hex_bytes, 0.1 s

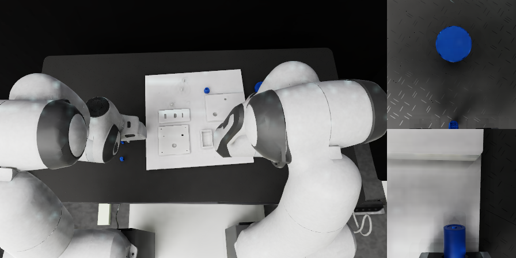R 178 1035 363, 0 100 0, 99 0 10, 13. L -276 1025 344, 0 100 -1, 100 1 7, 29. Camera 1057, -1 94 35, 100 1 0

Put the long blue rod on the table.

7FD8017AA800800800FFF7FD7FF7C38008008009FF
